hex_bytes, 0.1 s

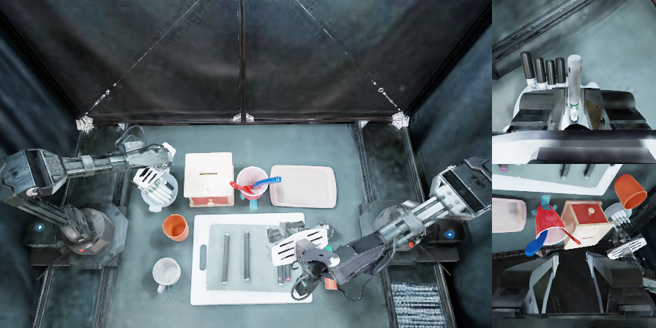R 71 806 201, -46 72 52, -89 -31 -35, 29. L -299 974 424, -37 89 25, 54 -2 84, 12. Camera 1061, 0 91 42, 100 0 0

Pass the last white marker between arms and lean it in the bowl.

801804804800800800863800800800800800800FFF
